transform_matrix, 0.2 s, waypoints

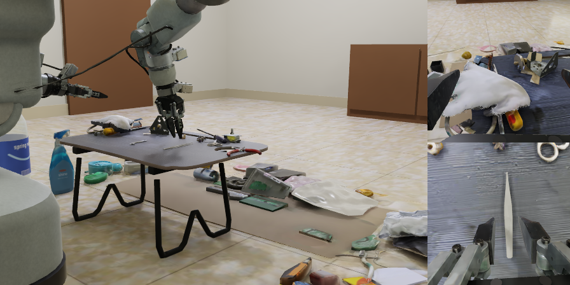R 471 -98 37, 26 -1 -96, -3 -100 0, 28. L 428 219 133, 96 -13 -24, -13 -99 0, 101. Camera -505 -1156 295, 72 67 -19, 68 -73 0
right matrix: 0.965 -0.027 0.262 0.471 -0.025 -1.000 -0.008 -0.098 0.263 0.001 -0.965 0.037; gripper: 0.028
left matrix: 0.243 -0.131 0.961 0.428 -0.033 -0.991 -0.127 0.219 0.970 0.000 -0.245 0.133; gripper: 0.101

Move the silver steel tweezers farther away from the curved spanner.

right matrix: 0.966 -0.048 0.255 0.473 -0.046 -0.999 -0.017 -0.100 0.255 0.005 -0.967 0.016
